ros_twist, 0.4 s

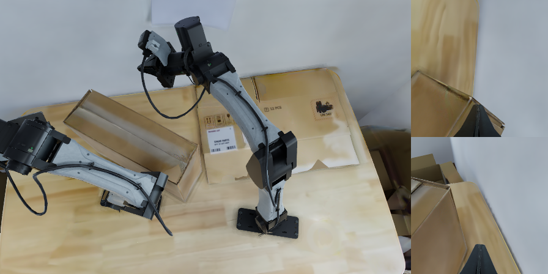R 313 201 337, -1 93 -37, 100 1 -1, 0. L 87 389 360, 45 49 -75, 68 35 64, 0. Camera -99 -40 970, 36 6 -93, 16 -99 0

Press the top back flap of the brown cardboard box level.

right_twist: {linear: {x: 0.001, y: -0.017, z: 0.011}, angular: {x: -0.01, y: 0.02, z: -0.06}}
right_gripper: {position: 0.000}
left_twist: {linear: {x: -0.018, y: 0.014, z: 0.001}, angular: {x: 0.00, y: 0.00, z: 0.01}}
left_gripper: {position: 0.000}
